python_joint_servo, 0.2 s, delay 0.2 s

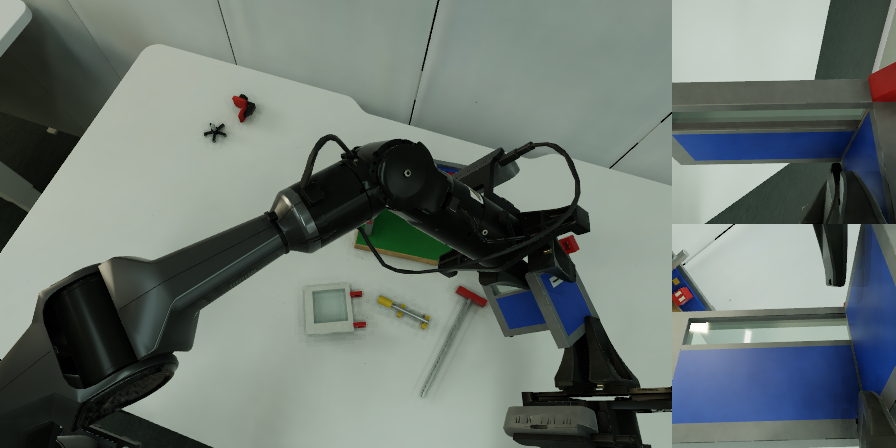R joints 8 78 -9 -5 -64 -57, 323 -233 256, 97 25 -4, 17 -52 84, 12. L joints -39 128 -120 -53 54 -29, 363 -174 288, 1 -85 -52, 17 -51 84, 34. Camera 164 -1 733, 38 13 -92, 31 -95 0
right.servo_j([0.144, 1.356, -0.154, -0.083, -1.114, -0.989])
right.gripper.move(0.012)
left.servo_j([-0.680, 2.237, -2.100, -0.919, 0.935, -0.507])
left.gripper.move(0.034)

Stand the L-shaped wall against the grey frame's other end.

right.gripper.move(0.000)
left.servo_j([-0.687, 2.257, -2.125, -0.901, 0.922, -0.519])
